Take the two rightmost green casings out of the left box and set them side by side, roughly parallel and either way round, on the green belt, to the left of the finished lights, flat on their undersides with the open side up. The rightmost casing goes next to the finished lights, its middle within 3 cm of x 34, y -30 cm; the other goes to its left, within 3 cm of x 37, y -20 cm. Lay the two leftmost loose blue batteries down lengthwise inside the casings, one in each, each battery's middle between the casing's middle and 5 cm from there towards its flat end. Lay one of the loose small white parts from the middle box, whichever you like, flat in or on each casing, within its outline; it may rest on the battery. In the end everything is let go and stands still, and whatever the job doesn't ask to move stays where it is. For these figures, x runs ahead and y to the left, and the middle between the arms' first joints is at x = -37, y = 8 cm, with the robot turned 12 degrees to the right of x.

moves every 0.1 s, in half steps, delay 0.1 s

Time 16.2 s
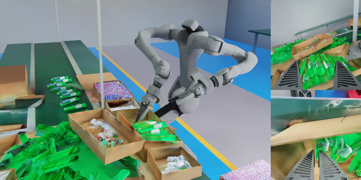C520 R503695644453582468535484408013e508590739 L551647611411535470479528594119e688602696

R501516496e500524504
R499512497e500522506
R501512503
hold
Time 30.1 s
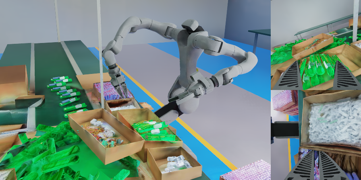C520 R482683717532594510411534469013e492568772 L551647611411535470479528594119e688602696

R496508505
R499506504e502494488
R499506504e504494489
R496504500
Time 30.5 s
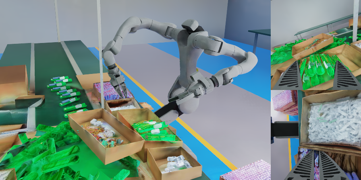C520 R482684717533594510411534469013e492568771 L551647611411535470479528594119e688602696

R497504501
R499504504
R499504504
hold
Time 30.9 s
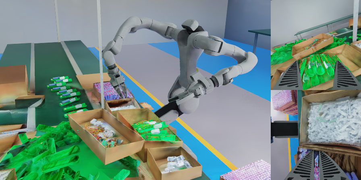C520 R481684717532594511411534469013e493568771 L551647611411535470479528594119e688602696

hold
R501494503
R504486501
R508488503
R511494504
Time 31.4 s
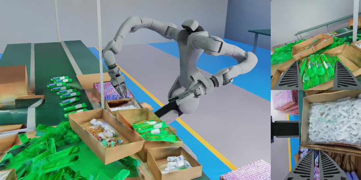C520 R482683718533594511411534469013e493567771 L551647611411535470479528594119e688602696

R508502503
R503508499
R501508498
R503510499e502500488
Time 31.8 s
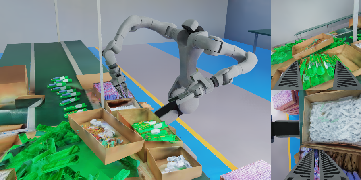C520 R483683718532594511411534469013e493566772 L551647611411535470479528594119e688602696

R503508499e502498488
R501508498
R499506497
R499506497
